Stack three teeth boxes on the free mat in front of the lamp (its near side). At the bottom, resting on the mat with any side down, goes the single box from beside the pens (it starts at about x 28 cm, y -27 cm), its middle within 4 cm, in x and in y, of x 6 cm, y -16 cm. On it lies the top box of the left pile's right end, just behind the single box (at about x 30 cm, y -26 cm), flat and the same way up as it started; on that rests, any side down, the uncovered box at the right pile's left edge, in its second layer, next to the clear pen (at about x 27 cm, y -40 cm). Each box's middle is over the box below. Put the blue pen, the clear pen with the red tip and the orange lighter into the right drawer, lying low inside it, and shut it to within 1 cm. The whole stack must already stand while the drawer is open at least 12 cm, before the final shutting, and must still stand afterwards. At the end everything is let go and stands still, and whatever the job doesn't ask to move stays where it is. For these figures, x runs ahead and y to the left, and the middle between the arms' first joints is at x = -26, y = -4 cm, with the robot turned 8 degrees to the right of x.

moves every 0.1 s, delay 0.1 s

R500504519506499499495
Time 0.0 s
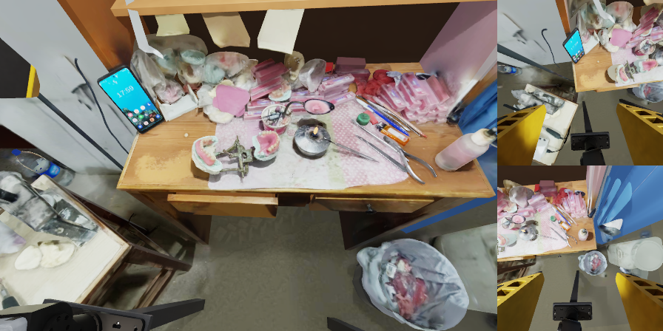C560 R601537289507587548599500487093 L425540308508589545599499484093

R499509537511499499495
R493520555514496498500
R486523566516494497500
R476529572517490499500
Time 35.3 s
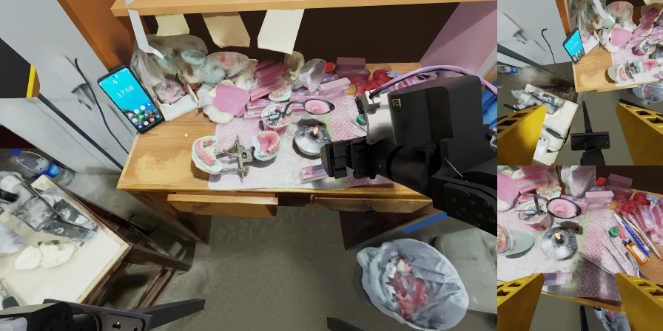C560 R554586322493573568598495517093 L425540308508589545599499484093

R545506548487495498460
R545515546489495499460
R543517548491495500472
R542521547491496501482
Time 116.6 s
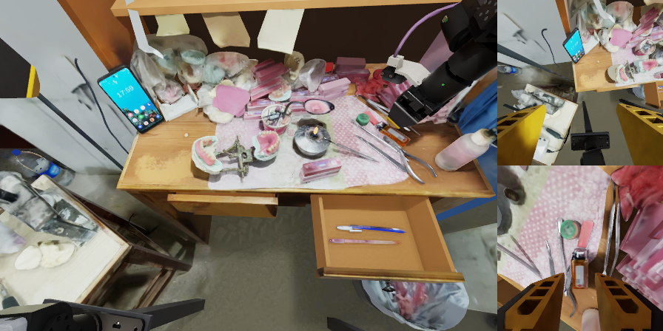C560 R582601341480598510579510561036 L425540308508589545599499484093

R502502498
R502502498
R502502498
R502502498
R502502498
R502502498
R499509500498497500500
R497517502498495500500
R496521501497495500500
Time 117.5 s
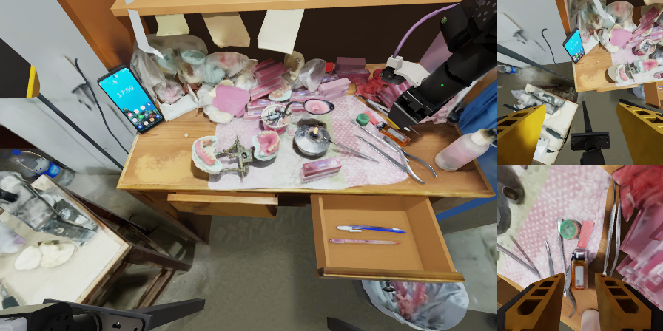C560 R582603341480598509578510562036 L425540308508589545599499484093

R495520500497495500500
R495515502498497500500
R497511503
R498507503500499500500
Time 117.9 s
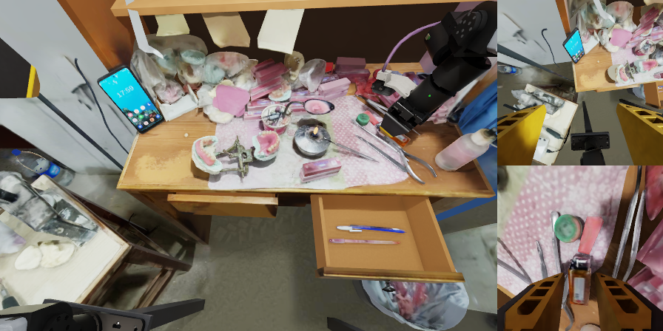C560 R581609340480598503575513564036 L425540308508589545599499484093

R499506503
R499503503500500500500
R499499503501501500500
R499498503
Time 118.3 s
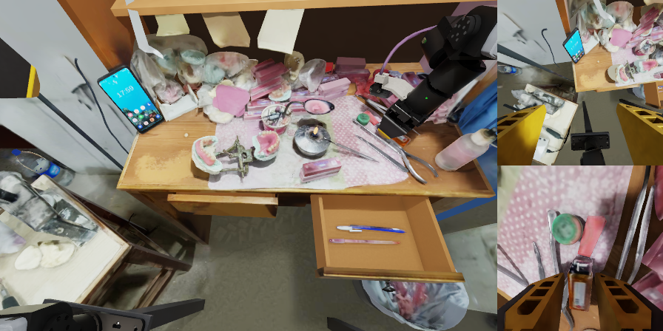C560 R581611340480598503575514564036 L425540308508589545599499484093

R499497502
R499497502
R499497502
R499497502
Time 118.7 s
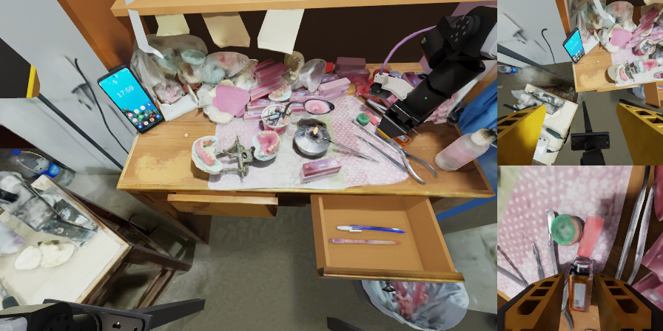C560 R581611340480598503575514564036 L425540308508589545599499484093

R499497502
R499497502
R499497502
R499497502
R499497502
R499497502
R500498501
R500497501
R500498501
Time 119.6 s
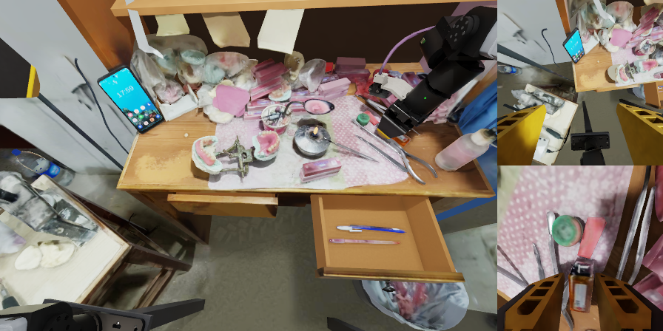C560 R581611340480598503576514564036 L425540308508589545599499484093

R500498501
R504497503
R508496505502502500500
R508495506503502500500
R508495505
R502498503502500500500
R498499502501499500500
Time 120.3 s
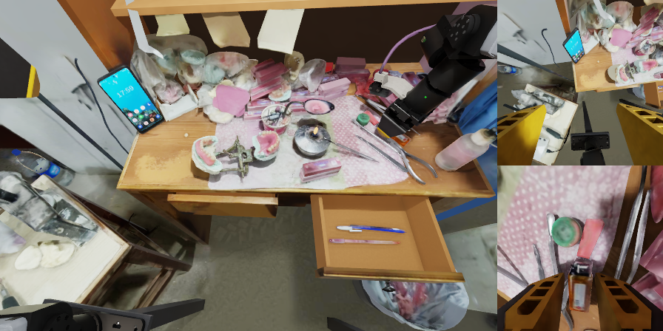C560 R581610341480598503576514564036 L425540308508589545599499484093

R499499502
R502499502
R502499502
R502499502
R502499502
R502499502
R502499502
R502499502
R501499502
R501499502
R501499502
R501499502
R501499502
R501500501501500500481
R501500500500500500481
R501501500500500500488
R501500500500500500488
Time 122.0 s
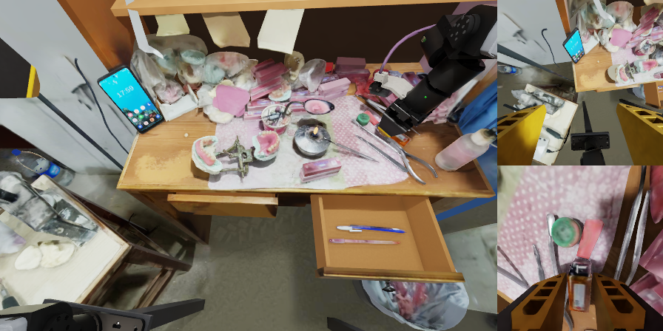C560 R581610341480598503576513564030 L425540308508589545599499484093

R501482502504500500488
R501464504508500499490
R500461493504500500490
R499459482500500500490
R498461480500500500490
R498467479
R498487486
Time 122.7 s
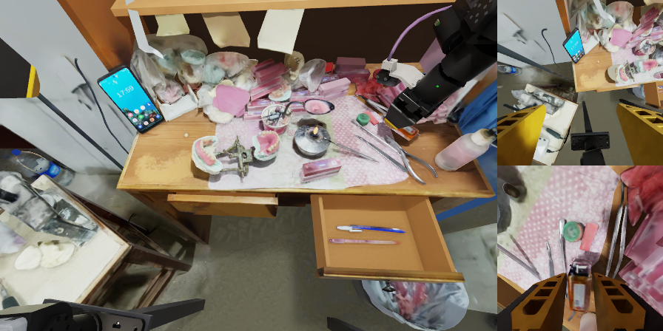C560 R581600340480598508576510565030 L425540308508589545599499484093

R499503494497500500490
R499505495497500500490
R499505495497500500490
R499505495497500500490
R499505495497500500490
R499505495497500500490
R499505495497500500490
R499505495497500500490
R499505495497500500490
R499504495497500500490
R499504495497500500490
R499504496
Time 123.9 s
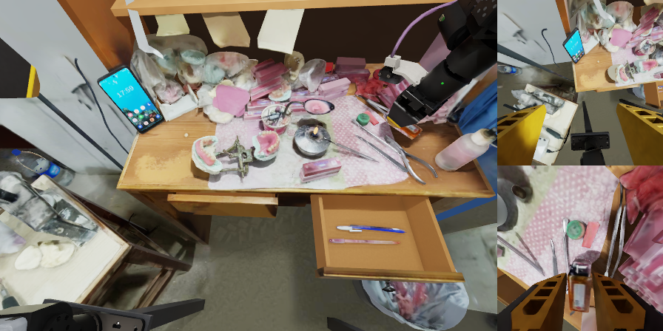C560 R581600340480598507576511565030 L425540308508589545599499484093

R499503497
R499502497
R499502497
R499502497
R499502497
R499502497
R499502497
R499502497
R499502497
R499502497
R500502497
R500502498
R500502498
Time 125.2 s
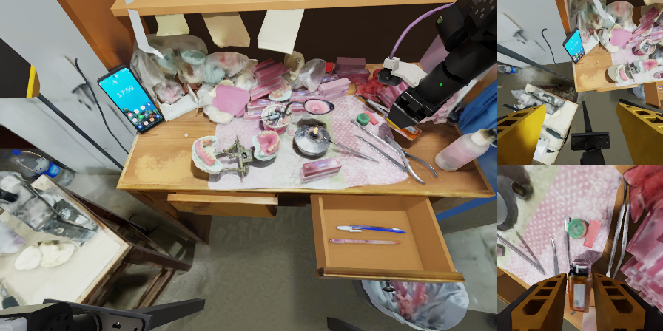C560 R580600339480598506576511565030 L425540308508589545599499484093

R500502499
R498488491503496500490
R495475483507492499490
R487467463508484501490
R480452456513477503490
R476449449516471503490
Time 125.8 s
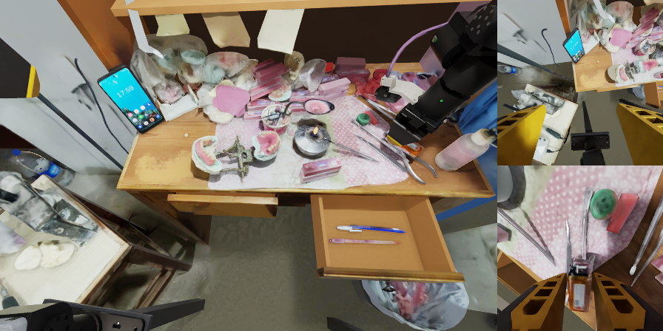C560 R578600324480598497569517570030 L425540308508589545599499484093

R473458444515466504490
R471478441513463505490
R471491441512461505490
R472506447514461505490
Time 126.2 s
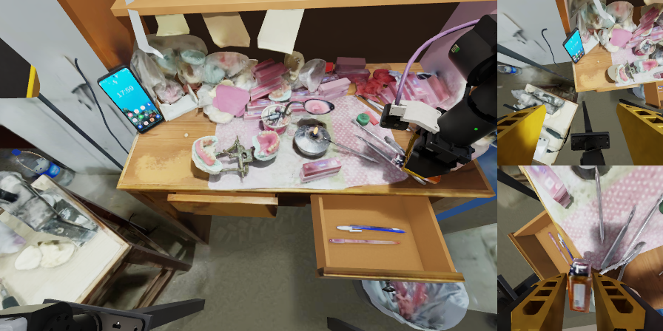C560 R570594301480598493542515589030 L425540308508589545599499484093

R473514454516462506490
R476526475522469506490
R478534493527475506490
R488548507527483504490
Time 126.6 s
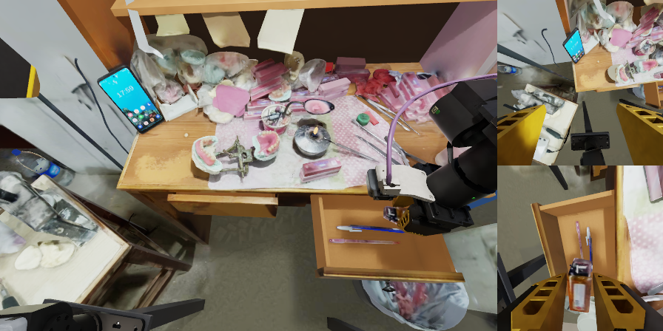C560 R564605281480598491511512599030 L425540308508589545599499484093

R496556515526489502490
R500553512520493502490
R500549505514494501490
R499537507505495500490
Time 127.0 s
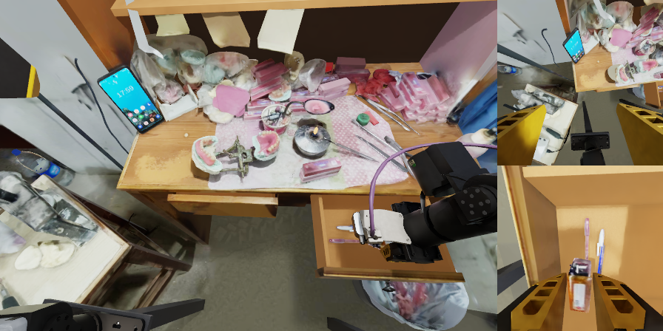C560 R564624274480598497503504600030 L425540308508589545599499484093

R498527510499496500490
R497522511496497500490
R497520509495497500490
R496511508498498501490
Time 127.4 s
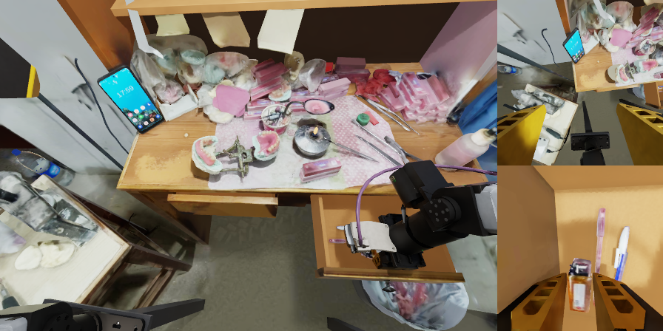C560 R564635272482597486502514599030 L425540308508589545599499484093

R495503507501499503490
R495497508503499503490
R495497509503499503490
R495496509503499503490
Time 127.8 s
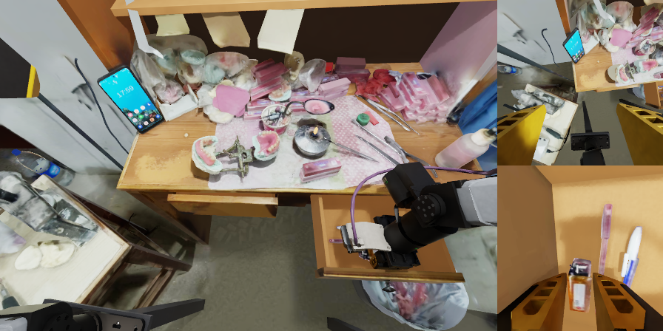C560 R564636272482597484502517599030 L425540308508589545599499484093

R495496509503499503490
R495497508503499503490
R496497507503499503490
R496497507503499503490
R496497507503499503490
R496497507503499503490
R496497507503499503490
R496497507503499503490
R496497507503499503490
R496497507503500502490
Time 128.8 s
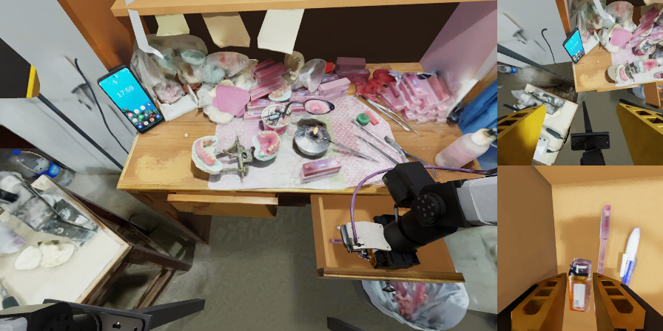C560 R563636272482597484501516599030 L425540308508589545599499484093

R497497507503500502490
R497497506
R497497506
R498497506
R498497506
R498497506
R498497505
R498497505
R498498505
R498498505
R498497505
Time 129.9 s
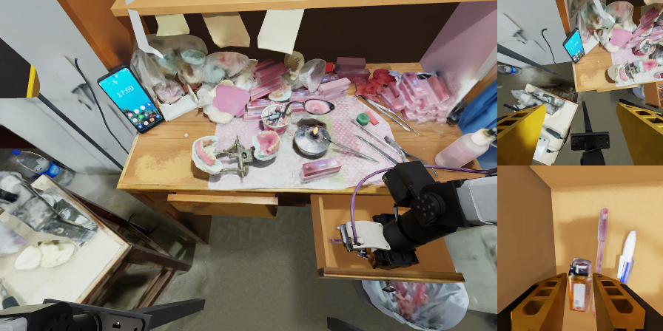C560 R563636273481597485501515599030 L425540308508589545599499484093

R499497504
R499498504
R499498504
R499497504
R499497504
R499498504
R499497504
R499497504
R499498503501500500514
R500499502501500500508
R500499502501500500505
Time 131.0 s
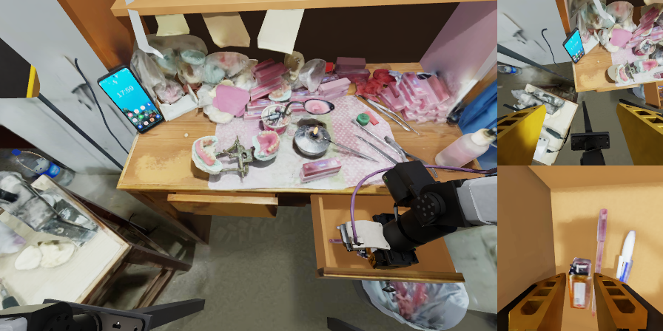C560 R563636273481597485501515599036 L425540308508589545599499484093

hold
hold
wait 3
R501483491497501500500
R502466482494501499500
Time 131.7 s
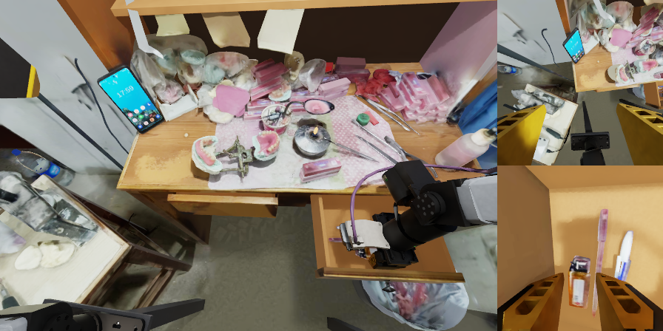C560 R563636274481597486501515599038 L425540308508589545599499484093

R502447478492508498462
R501437475489515497462
R493439468491536497485
R485443462493554498500
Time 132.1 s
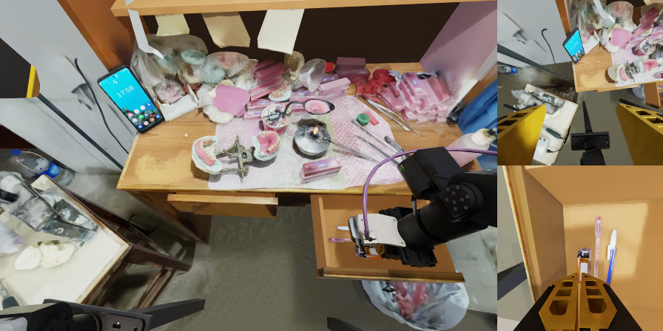C560 R562619273480597490511512599000 L425540308508589545599499484093

R485462465502569499500
R492482474508578500500
R497503475508581502500
R499511479511583502500
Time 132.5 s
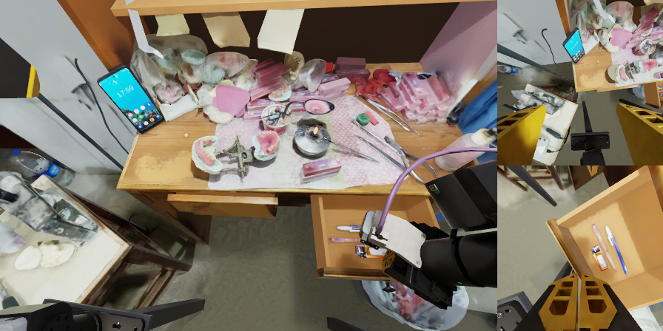C560 R556608262478597509563507577000 L425540308508589545599499484093

R491512485514572506500
R484511490517561509500
R483523496514539507500
R485534502511519505500
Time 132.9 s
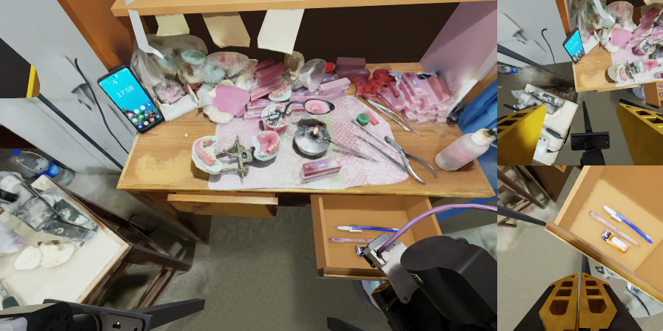C560 R551613252483596524589504546000 L425540308508589545599499484093

R495537511509509502500
R500534516509503499500
R492512540513505505500
R483492564517507510500
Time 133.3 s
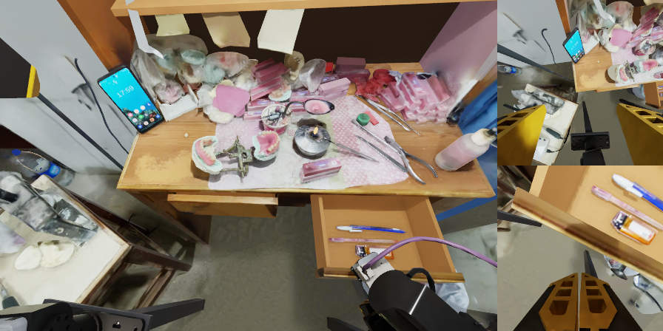C560 R553627250488597522591502542000 L425540308508589545599499484093

R489483580521514509500
R495480584523518506500
R499480588526522506500
R502479589527526505500
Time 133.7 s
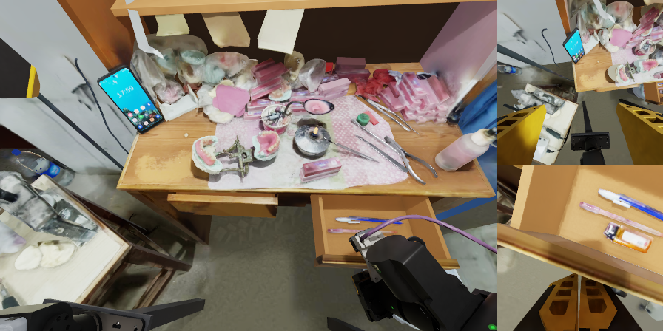C560 R553627265487595529596504528000 L425540308508589545599499484093

R506479589527527504500
R509479588527528502500
R510480581525526501500
R511482574523524500500
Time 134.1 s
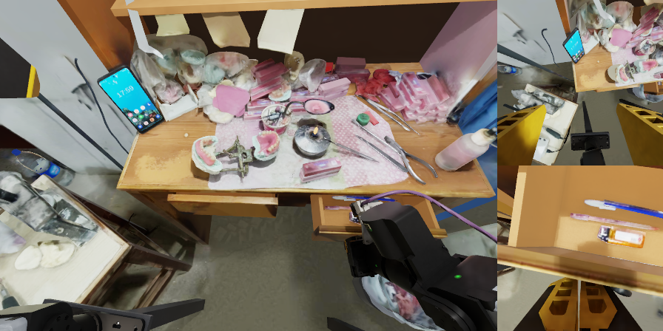C560 R553627282492591541599504510000 L425540308508589545599499484093

R511483564520519499500
R511484557518516499500
R511483554517515498500
R512483553516515498500
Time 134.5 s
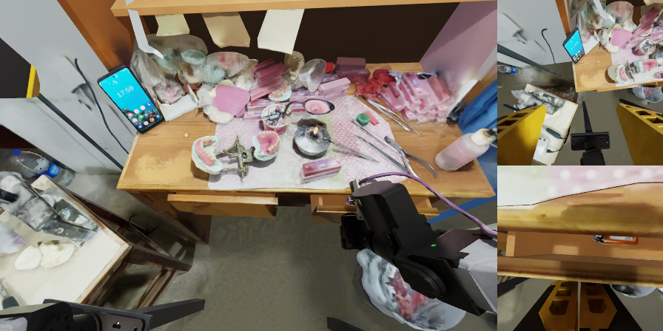C560 R554627292496588547600504501000 L425540308508589545599499484093

R512484552516514498500
R512484551516514498500
R512484543515512498500
R511484536514511499500
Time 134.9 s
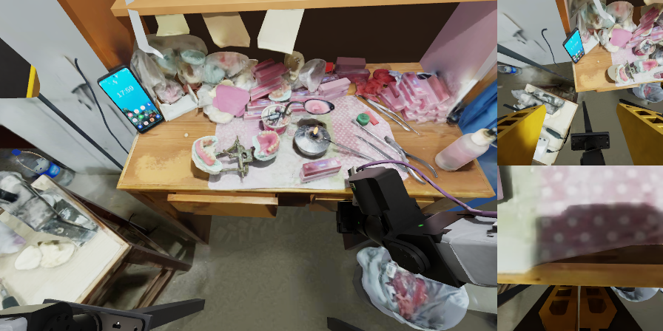C560 R554627298499588548600503497000 L425540308508589545599499484093

R510483533514510499500
R510483533515510499500
R510483533515510499500
R510482533515510499500
R511483533514511499500
R511483532514511499500
R515485509509511497500
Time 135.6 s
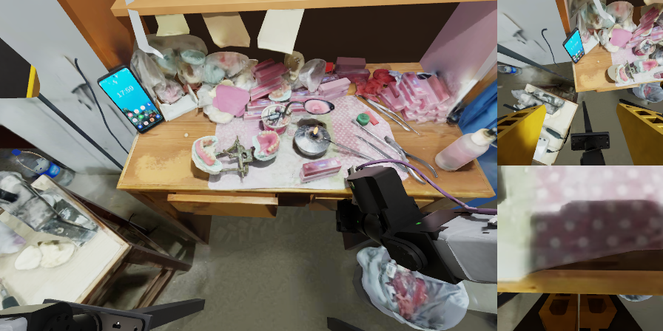C560 R554627298499588548600503496000 L425540308508589545599499484093

R519486486505510494500
R522485461498506491540
R524487437491500489540
R518470438483489492540
